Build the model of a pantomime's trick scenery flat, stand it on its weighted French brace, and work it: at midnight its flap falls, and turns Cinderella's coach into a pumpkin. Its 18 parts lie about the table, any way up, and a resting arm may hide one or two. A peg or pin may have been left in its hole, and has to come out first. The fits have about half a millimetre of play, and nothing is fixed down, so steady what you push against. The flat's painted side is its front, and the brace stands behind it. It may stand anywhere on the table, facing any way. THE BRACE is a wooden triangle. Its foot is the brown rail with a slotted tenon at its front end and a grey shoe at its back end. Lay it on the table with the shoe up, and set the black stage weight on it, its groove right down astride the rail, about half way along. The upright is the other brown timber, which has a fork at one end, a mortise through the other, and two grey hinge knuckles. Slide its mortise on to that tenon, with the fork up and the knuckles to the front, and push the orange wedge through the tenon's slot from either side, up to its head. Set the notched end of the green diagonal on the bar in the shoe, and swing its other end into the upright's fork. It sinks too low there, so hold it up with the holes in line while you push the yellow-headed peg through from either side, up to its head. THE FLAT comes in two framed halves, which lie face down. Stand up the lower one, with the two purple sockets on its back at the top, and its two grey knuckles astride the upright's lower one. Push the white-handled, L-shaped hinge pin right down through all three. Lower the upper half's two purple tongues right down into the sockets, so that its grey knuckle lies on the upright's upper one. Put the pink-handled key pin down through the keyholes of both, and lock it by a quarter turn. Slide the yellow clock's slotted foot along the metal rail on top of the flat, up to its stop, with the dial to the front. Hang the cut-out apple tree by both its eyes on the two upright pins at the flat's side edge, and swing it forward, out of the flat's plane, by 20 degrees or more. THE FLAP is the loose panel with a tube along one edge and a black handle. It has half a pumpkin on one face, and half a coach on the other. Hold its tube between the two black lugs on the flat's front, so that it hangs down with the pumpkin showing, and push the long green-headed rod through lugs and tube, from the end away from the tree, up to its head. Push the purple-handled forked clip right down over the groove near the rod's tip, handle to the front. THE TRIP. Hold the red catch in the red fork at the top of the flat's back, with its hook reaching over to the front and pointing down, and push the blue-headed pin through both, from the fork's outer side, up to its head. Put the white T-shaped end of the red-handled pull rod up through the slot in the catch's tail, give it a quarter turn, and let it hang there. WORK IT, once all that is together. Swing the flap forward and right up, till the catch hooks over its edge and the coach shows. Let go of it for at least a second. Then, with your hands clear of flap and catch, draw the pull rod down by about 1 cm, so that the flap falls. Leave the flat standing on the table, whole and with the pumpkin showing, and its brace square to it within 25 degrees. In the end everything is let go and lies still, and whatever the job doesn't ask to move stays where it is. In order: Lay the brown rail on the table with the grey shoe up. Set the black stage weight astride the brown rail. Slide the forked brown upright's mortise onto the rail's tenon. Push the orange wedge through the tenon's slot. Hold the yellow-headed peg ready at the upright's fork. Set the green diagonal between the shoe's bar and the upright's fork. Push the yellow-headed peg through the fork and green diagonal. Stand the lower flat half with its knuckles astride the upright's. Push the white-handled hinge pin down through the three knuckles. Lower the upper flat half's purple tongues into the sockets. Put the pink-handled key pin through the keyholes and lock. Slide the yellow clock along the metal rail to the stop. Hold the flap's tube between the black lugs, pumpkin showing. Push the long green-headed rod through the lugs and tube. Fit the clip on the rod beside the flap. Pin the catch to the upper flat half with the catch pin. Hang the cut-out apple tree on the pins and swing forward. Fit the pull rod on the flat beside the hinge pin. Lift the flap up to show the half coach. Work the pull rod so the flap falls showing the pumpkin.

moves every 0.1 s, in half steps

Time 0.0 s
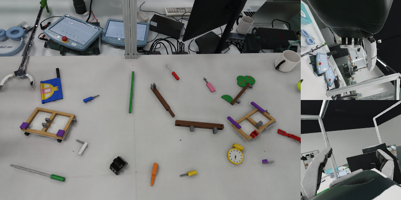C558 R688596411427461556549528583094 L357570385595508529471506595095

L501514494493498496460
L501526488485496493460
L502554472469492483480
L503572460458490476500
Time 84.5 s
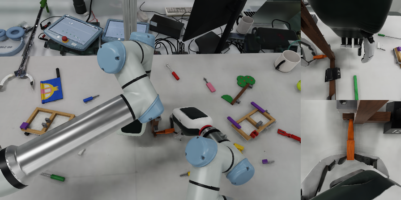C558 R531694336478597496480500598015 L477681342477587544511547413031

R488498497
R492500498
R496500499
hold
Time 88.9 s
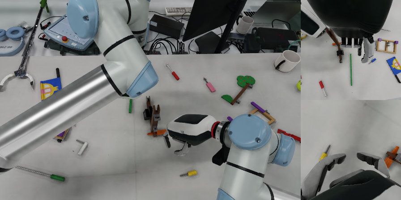C558 R527677309482592466438516576026 L474644369480568571512573433031

R489476438495432505500 L497476514
R498474438497428505500 L498484510
R511474443503424507500 L503490505
R520478447505422507500 L503492503
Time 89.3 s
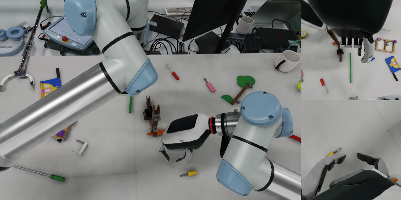C558 R526673298496591459410515540026 L474642370480566572512575435031

R535484453511420507500 L502494502
R545490457513416507500 L502494502
R551498466515416507500 L502494502
R551502475515416507500 L502494500
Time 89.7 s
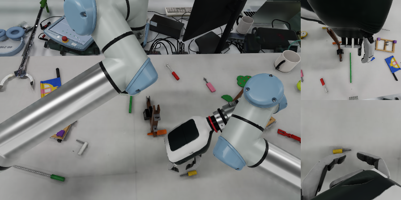C558 R535671289514594470402509483026 L474642371480566572512575435031

R549508484516416512500 L502496500
R545512490515416514500
R542520497515416516500
R536520502514416518500
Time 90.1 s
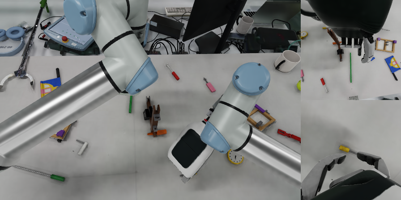C558 R544673287516598488424505436026 L474641371480566572512575435031

R529522509512416521500
R524522510509418523500
R516524512505418524500
R511524513502418525500
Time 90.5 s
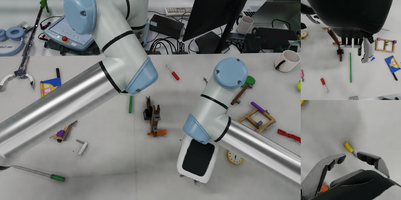C558 R548678289505600500466501406026 L474641371480566572512575435031

R505520513499426524500
R503516513499432524500
R502512511496446520500
R500510510496456516500
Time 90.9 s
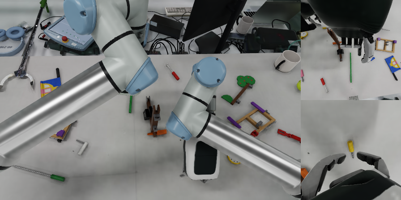C558 R550680292491600497507498400026 L474641371480566572512575435031

R499506506498472510500
R497504503498480508500
R498502500499490504500
hold
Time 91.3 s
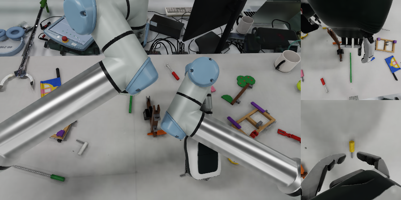C558 R550681293487599495518498402026 L474641371480566572512575435031

hold
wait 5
R500512500500500498500
R498524500
R498536498499498496500
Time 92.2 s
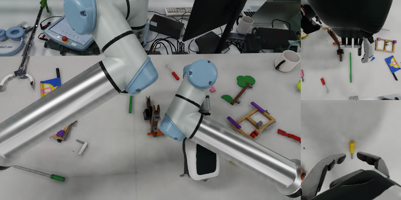C558 R549684292488599495519498402026 L474641371480566572512575435031

R499538496
R499540496
R496538499500498498500
R500532498
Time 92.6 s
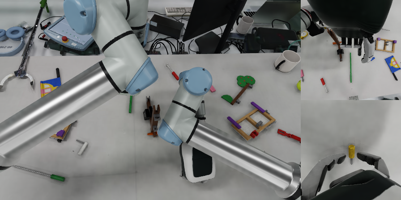C558 R548690292490599495520497402026 L474641371480566572512575435031

R500524498
R500514500
R502514500
R502508500
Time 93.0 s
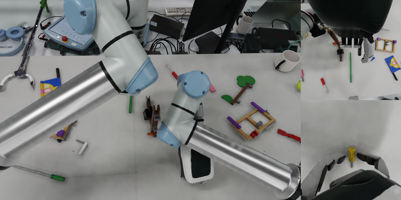C558 R548693292490599495520497402026 L474641371480566572512575435031

R502506498
hold
hold
hold
R500502498500502500493
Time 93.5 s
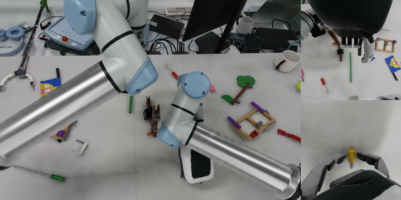C558 R548694292490599495520497402026 L474641371480566572512575435031

R500504498500502500493
R500506498500500500486
R500506498500500500488
R500504498500500500486
